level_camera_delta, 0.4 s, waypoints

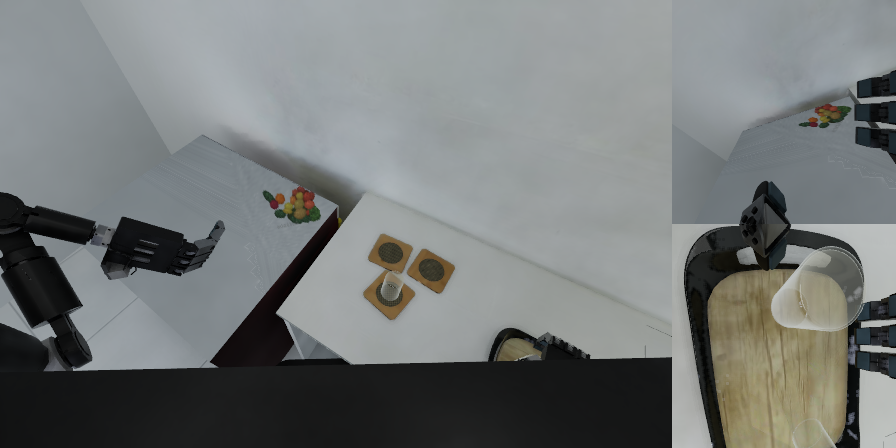R 576 972 159, -12 98 -16, -97 -15 -21, 114, tips -110 -43 143, -160 -172 130, -136 -195 129, -108 -213 123. L -439 626 424, -33 31 89, 94 9 32, 114, tips -112 41 144, -161 174 130, -136 197 129, -110 216 121. Base. Camera 1058, 0 81 59, 100 0 0

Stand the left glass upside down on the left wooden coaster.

R502501505500500499471t500491496i522525507m521526508r520525507 L500500500499500500500t500500500i500500500m501499500 B500500500
